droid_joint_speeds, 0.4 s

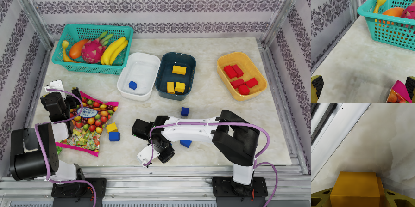R joints 67 107 68 -52 0 -63, 132 -10 25, 0 -1 -100, 77 63 -1, 42. L joints 12 83 22 40 -6 -1, 368 409 108, 88 32 -36, 32 -95 -4, 93. Camera -167 2 953, 49 1 -87, 0 -100 -1

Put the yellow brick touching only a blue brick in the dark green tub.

[-0.11, -0.24, 0.42, -0.68, 0.06, 0.06, 1.00, 0.00, 0.00, 0.00, 0.00, 0.00, 0.00, 0.00]
